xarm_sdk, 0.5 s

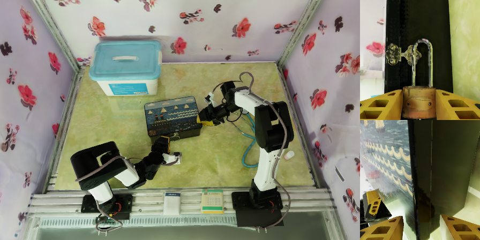R 332 -93 80, -15 78 -61, 12 -60 -79, 34. L 250 61 57, 86 -39 -32, -36 -4 -93, 29. Camera -152 11 960, 49 -1 -87, -2 -100 0
right.set_servo_cartesian([332.3, -93.4, 79.5, -127.4, -0.2, 10.8])
right.set_gripper_position(312)
left.set_servo_cartesian([249.9, 61.3, 57.3, -109.0, -10.2, -110.6])
left.set_gripper_position(266)

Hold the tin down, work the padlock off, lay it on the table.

right.set_servo_cartesian([309.6, -83.9, 63.6, -127.9, 4.5, 13.3])
right.set_gripper_position(302)
left.set_servo_cartesian([245.0, 39.2, 80.4, -105.9, -13.1, -114.6])
left.set_gripper_position(0)
